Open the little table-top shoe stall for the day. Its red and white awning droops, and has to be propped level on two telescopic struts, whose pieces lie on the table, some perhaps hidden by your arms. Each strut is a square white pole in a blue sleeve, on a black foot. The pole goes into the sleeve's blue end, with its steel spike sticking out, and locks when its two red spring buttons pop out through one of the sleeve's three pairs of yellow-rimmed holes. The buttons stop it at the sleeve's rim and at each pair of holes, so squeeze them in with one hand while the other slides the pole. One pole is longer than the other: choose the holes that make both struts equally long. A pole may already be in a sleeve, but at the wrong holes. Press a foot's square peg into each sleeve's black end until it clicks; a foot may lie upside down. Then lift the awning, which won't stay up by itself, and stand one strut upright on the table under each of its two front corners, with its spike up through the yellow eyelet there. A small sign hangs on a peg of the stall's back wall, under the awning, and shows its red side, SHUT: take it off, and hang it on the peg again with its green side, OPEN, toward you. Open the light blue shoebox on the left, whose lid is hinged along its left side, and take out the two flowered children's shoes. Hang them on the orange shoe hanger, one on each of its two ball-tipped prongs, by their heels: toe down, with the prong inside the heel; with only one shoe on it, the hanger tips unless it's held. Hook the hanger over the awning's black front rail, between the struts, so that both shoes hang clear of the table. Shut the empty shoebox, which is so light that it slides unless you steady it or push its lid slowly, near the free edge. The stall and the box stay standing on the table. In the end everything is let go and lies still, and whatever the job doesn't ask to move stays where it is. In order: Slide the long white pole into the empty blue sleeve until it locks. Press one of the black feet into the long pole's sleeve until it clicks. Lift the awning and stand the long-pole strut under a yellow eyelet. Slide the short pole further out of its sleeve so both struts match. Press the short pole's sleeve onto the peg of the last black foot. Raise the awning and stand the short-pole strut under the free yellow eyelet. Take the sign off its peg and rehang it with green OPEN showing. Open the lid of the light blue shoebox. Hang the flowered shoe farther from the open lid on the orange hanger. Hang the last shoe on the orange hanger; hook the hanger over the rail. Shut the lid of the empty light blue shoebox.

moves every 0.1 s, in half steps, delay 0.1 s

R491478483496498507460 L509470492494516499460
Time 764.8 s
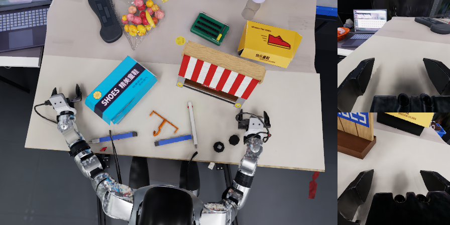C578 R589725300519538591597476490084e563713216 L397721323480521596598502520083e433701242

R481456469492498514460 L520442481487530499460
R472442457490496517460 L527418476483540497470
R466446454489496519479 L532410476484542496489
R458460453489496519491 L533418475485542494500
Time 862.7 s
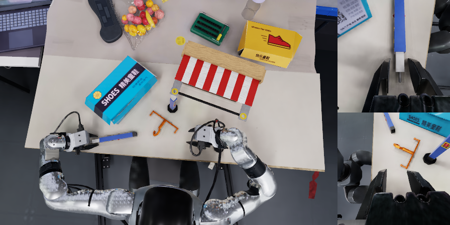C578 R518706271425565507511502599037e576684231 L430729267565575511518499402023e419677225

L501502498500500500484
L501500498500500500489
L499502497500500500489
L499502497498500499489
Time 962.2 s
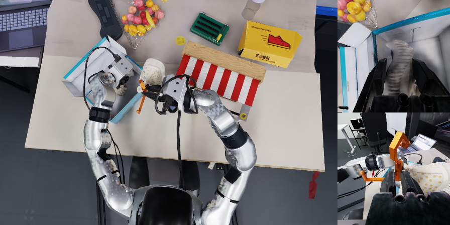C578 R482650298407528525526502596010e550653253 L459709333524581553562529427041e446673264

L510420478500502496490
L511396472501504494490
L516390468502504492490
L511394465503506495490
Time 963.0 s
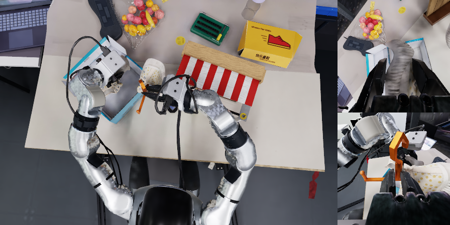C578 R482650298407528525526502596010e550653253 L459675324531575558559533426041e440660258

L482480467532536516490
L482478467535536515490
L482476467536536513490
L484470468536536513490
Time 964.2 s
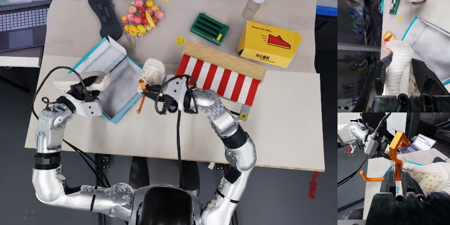C578 R482650298407528525526502596010e550653253 L447671308548548573498584446041e423658230

L504510484535526520490
L502512485532524520490
L501512487532524520490
L497516485531522522490
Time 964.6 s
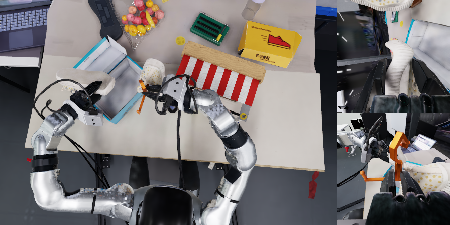C578 R482650298407528525526502596010e550653253 L448673305554541574482591463041e423657228

L497516485531522522490
L495518484531522522490
L496518486532522520490
L494516485533520523490
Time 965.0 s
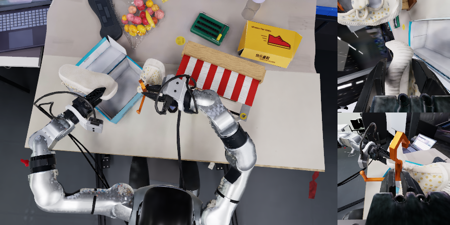C578 R482650298407528525526502596010e550653253 L450676302562533571464593489041e423657227

L494516485533520523490
L497514485533522523490
L498516487534522521490
L499512486534522521490
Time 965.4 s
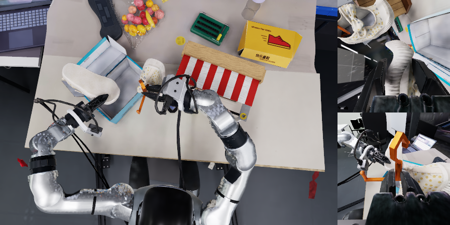C578 R482650298407528525526502596010e550653253 L451679299569527567453587514041e423656227

L500512484534522521490
L501510482535522520490
L504510481535522520490
L505510480535522520490
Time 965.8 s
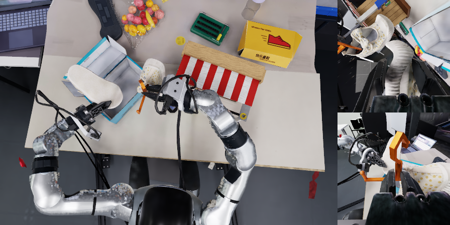C578 R482650298407528525526502596010e550653253 L453680296576522561448576539040e423656226

L506510478535524520490
L507508476534524517490
L507508476534524517490
L509508475534524517490
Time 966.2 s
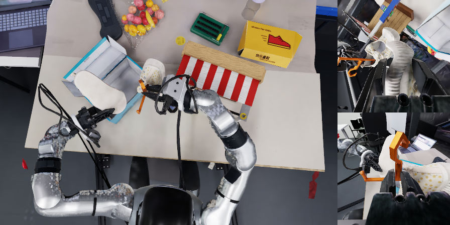C578 R482650298407528525526502596010e550653253 L455681291584518551449560562040e423655225

L509510475535524520490
L509510475535524520490
L508510474535524520490
L508510474534524517490
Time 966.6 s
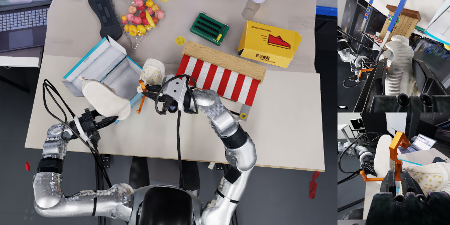C578 R482650298407528525526502596010e550653253 L458682287590517540456540580040e423655225

L510510474534524517490
L510512474534526517490
L512512475534526517490
L511514476533526519490
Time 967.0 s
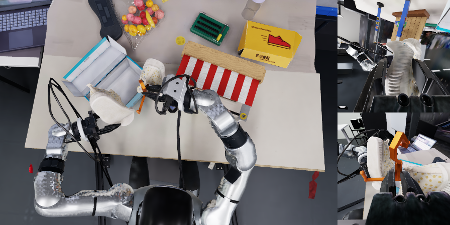C578 R482650298407528525526502596010e550653253 L461682282594519530467521592040e423656225

L511512476533524519490
L512514475532526516490
L512512475532526516490
L506512485521516512490
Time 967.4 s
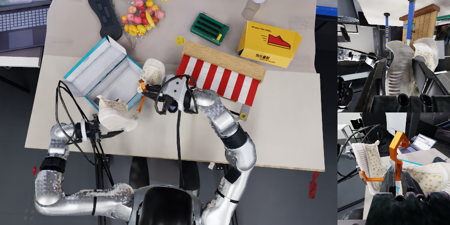C578 R482650298407528525526502596010e550653253 L464683277596524516484496599040e423656226

L505510487519512511490
L505508487518512508490
L506508485520514509490
L501506494513508505490
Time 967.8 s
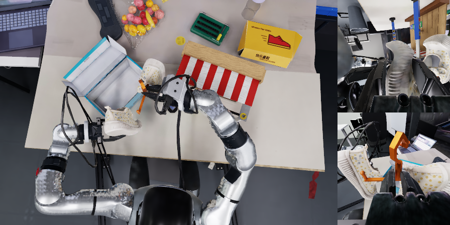C578 R482650298407528525526502596010e550653253 L466684274595529510495483598040e423657226

L503506495510508506490
L504506493513508505490
L505506491517512507490
L505504491517512507490
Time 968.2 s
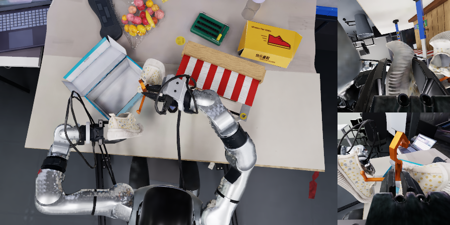C578 R482650298407528525526502596010e550653253 L466685272595532506502477597040e423657226

L502504497510506503490
hold
L498500503
L497500505
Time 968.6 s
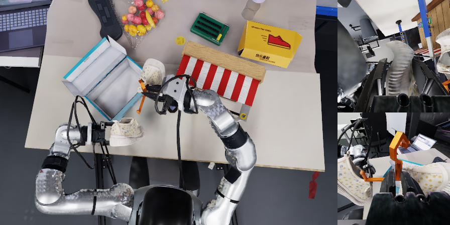C578 R482650298407528525526502596010e550653253 L467685271594534503508471595040e423657226

L497502505
L499500506
L499498506
L500498504
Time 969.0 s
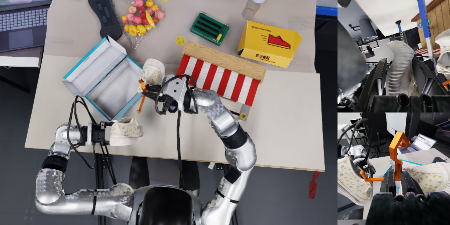C578 R482650298407528525526502596010e550653253 L467685271594534504507471595040e423657227

hold
hold
hold
R499500502 L513496501
R499502502500496500491 L528492500497500501490
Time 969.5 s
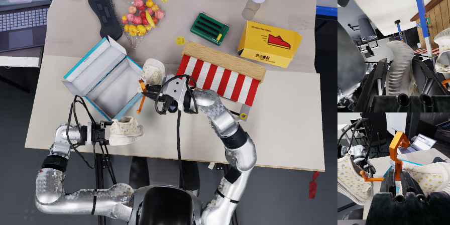C578 R482650298407528525526502596010e550654253 L467685272594533505505471596040e423657227

R497504501 L539490497
R496506503501494498491 L541490496496502503490
R496506503 L540490498
R498506503501496498491 L536490497
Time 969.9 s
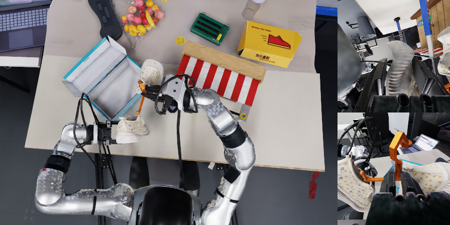C578 R482651298406528521523502597010e549654253 L474683272595532504505474596040e423657227

L527494497499502502490
R498502499 L523494497
R498502499500498500491 L522496498
R497502498 L523494497501504503490
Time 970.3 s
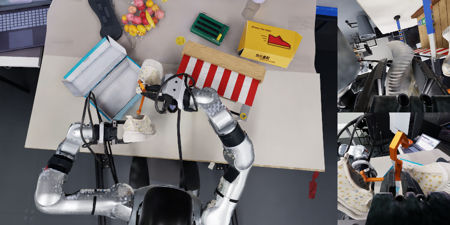C578 R482651298406528521522502598010e549654253 L478682272594533504505475597040e423657227

R498504499500496500491 L520496497
R500504500 L514496496
R500504496 L506498497
R499504490500496500491 L504500497
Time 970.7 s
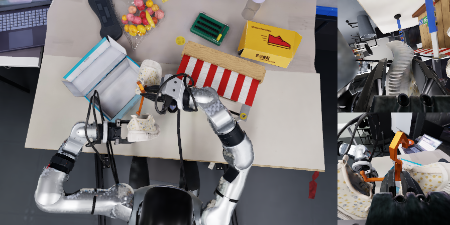C578 R481652297406528519520502598010e548654253 L480682272594533503505475597040e423657227

R500504488
R500500491 L502500497
R500496496 L502498497
R499496497 L502498497
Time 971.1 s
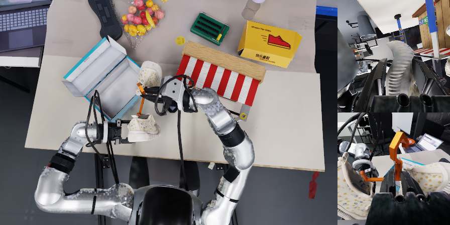C578 R481653296406528518519501598010e549654253 L481682272594533503506475597040e423657227

hold
R499496497
hold
hold
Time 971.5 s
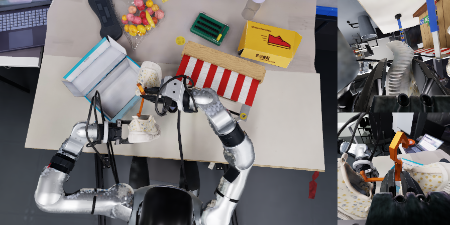C578 R481652296406528517518501598010e549655253 L481682272594534503506475597040e423657227

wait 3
R499502493
R498504487500498500491
R499504486
R499504486500496500491
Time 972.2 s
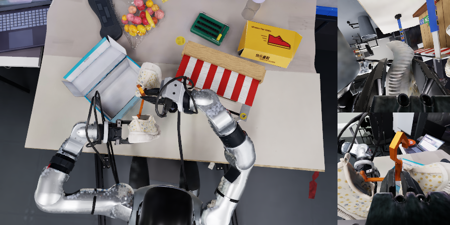C578 R481652295405528516517502598010e550655253 L481682272594534503506475596040e423657227

R501504487
R501504489500496500491
R501502487
R499502486500496500491
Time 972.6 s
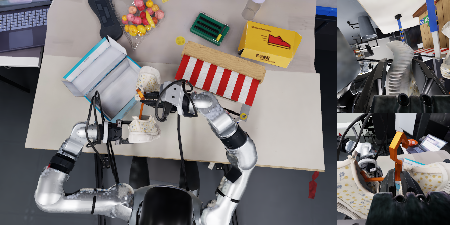C578 R481653292405528514515501599010e551655253 L481682272594534503506474596040e423657227

R501502487
R500502488500496500491
R501500487500494500491
R500500488
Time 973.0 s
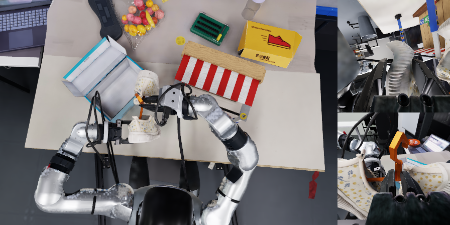C578 R480653289405528511512501599010e552656253 L481682272594534503506474596040e423657227

R501498487499496502491
R499498486499496502491
R500498488
R500496488500496500491
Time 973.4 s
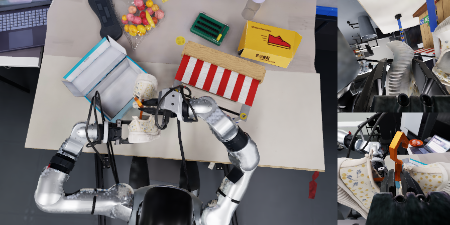C578 R480653287404528508509501600010e553656252 L481682272594534503506474596040e423657227

R500496488500496500491
R500496491
R499490493500496500491
R498484495
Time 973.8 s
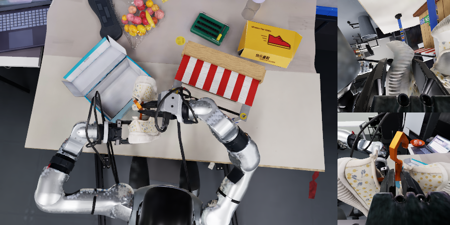C578 R480652285404528507508501600010e553655252 L481682271594534502507474596040e423657227

R497484496
R497486498
R497486498500498500491
R497488498
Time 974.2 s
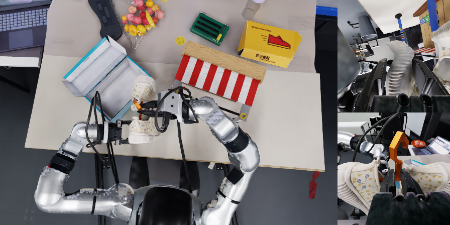C578 R479649284404527506506501600010e552654252 L481681271594534502507474596040e423657227

R498494499
hold
hold
hold
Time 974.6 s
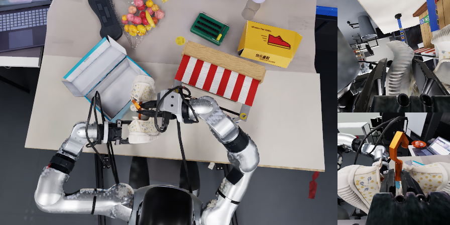C578 R479649284404527505506502600010e552653252 L481681272594534502507474596040e423657227

L500502500498500499531
L500500500498500499531
L500500500498500499522
L500502500498500499505
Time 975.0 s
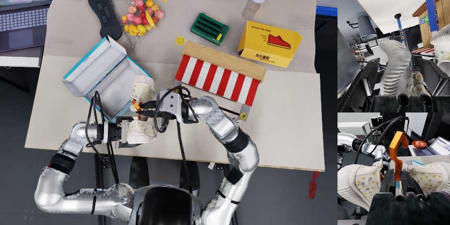C578 R479649284404528505505501600011e551653252 L481681272594533503506474596069e423657227

hold
hold
hold
L473496499
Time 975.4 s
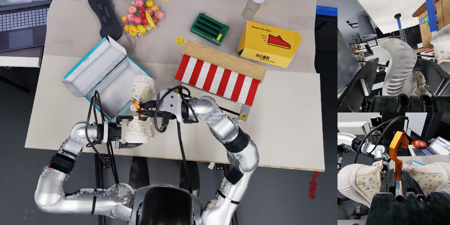C578 R479649284404528505505501600011e551653252 L481681272594533503506475597069e423657227

L446492497
R501502498 L427490500500496500500
R502504497 L423490502499494497500
R509512489501500503491 L429498513499482490500
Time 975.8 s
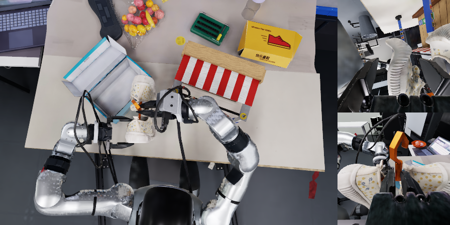C578 R479649284404528505505501600011e552654252 L471680271594533503506476597069e423655226

R515518486499502506491 L435506521496472482500
R521524475498504508491 L438512525496464479500
R520528465500504509491 L439514527495462476500
R523530460500504512491 L438516529495460476500
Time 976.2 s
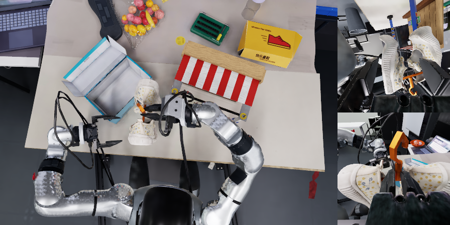C578 R483654282404526509510502600011e558658250 L460682275596522519486479597069e423656225

R521530459500502512491 L439516530495460476500
R521526459503504511491 L439518530494460478500
R523526460503506511491 L438518529494460478500
R528526463503508511491 L436520528492460477500
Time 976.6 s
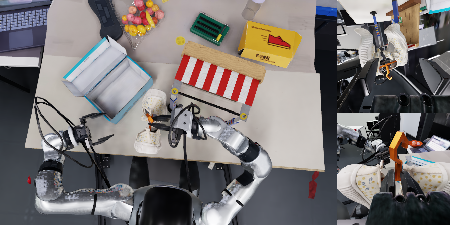C578 R488661277403522514514502599011e567666246 L450685280591510540462487591069e422658227

R530526467501508510491e538548464 L436520528492460477500
R533524470502510508491e536544461 L436520528492460477500
R538522473503510506491 L436520528494460478500
R543524476504514505491 L434520527492460477500
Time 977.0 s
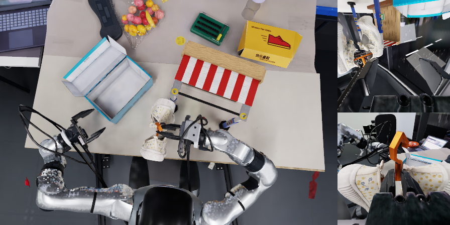C578 R493666273404518519520503598011e573673239 L441688284582501557443496582069e421661228

R541524477503514506491 L435520525492460477500
R541524477503514506491 L435520525492460477500
R541524477503514506491 L435522525491460479500
R540520481505514507491 L432522526491460479500
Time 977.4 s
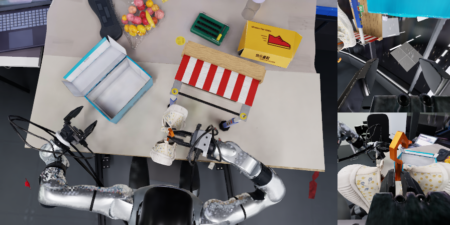C578 R503673269406517531532504595011e579676226 L430692290564491576424510565069e421665230

R538518485506514506491 L433522524489462478500
R537512496507516504491 L433522524490462476500
R536508502507518504491e507508451 L433524524490460476500
R534504512505520503491e503510465 L454516516474480444500
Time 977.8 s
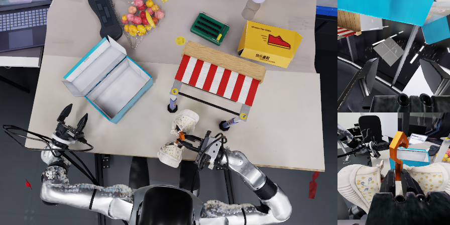C578 R510677269410514541542503591011e582677215 L419695294543488589414524545069e420667230

R534504521504522500491 L476508505459498410500
R534504529503524499491 L492500498450512385500
R536506534500526500491 L498498499450516378500
R538508535500528500491 L501498498449518375500
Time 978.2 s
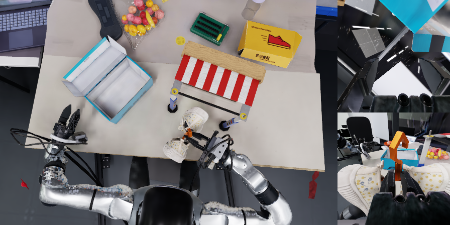C578 R516678273416513553554502584011e582678211 L417697295537489592446578532069e420667230

R538508535500528500491 L499496497449518375500
R536510534498526499491 L499496497449518375500
R534508533498526499491 L499496497449516375500
R532508529498528499491 L499492497451516376500
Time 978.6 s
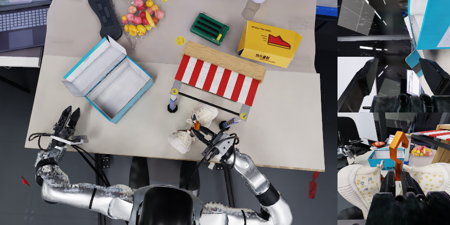C578 R521679278425514564565501576011e583678210 L418698295537490592508599508069e420670231

R528508527498528499491 L498488495452516377500
R524508523500526500491 L499478493457518377500
R517506519499524502491 L490462494461514373500
R512504516499524502491 L485464498454514350500e485486432
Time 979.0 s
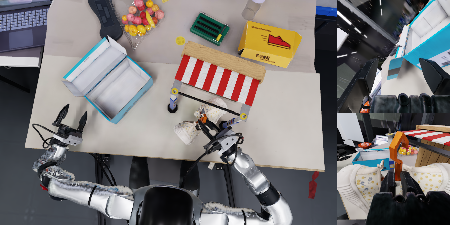C578 R527679284438514578578500562011e583678211 L420699295538495592566571477069e420679229

R510502515499526502491 L482472495445514333500
R509504512499526502491 L506444501457520327500
R509508512497524501491 L531428515469526335500
R507510508497520501491 L528430516470526350500
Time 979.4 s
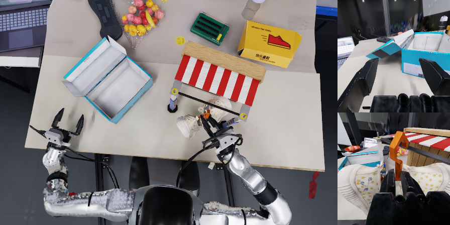C578 R529678287451511587587499549011e582678212 L414701292532496595593482468069e419680218

R507510508496518500491 L523450513464524368500
R503512502496510500491 L509494512462510412514
R501510498496504500491 L494526515459496454514
R499512497 L494526510474496485508
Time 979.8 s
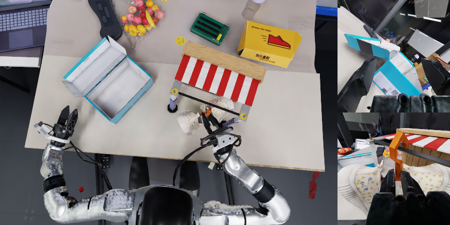C578 R530677289458512590590499543011e582679214 L414698295533493594565429472078e419685213

R499510497 L490526510477494492500
R499510497 L489526512477492492500e505516507
R499508497 L489528512477490492500e504520509
R501506498 L494518506484494496500
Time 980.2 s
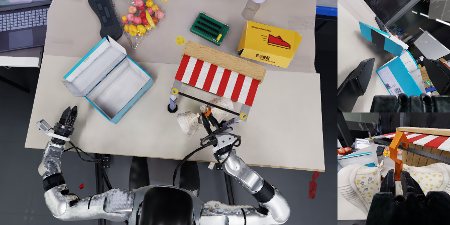C578 R530678288458513590590500543011e582679214 L412704297527507596559420489082e420687214

R501504498 L495514504487496499500
L496512507489496499500
Re499510502 L495510509489496499500e506516510
Re498510503 L498510508489498499500e507520513
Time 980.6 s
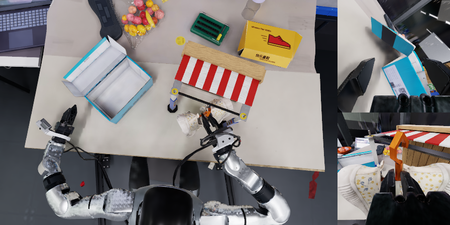C578 R530679288458513590590500543011e582679214 L410707298523514596556417498082e420690215

L497512505488498500500
L495512504488498500500
L497508505491498500500
L500502504
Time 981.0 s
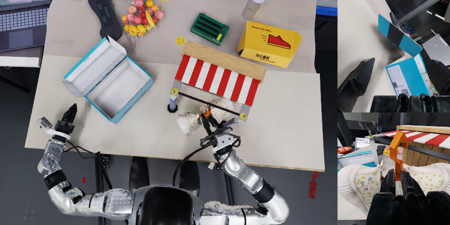C578 R530679288458513590590500543011e582680214 L409710299521520596555417505082e421692217

L505496503e504508505
L507492504e504508505
L503490502
L503494502
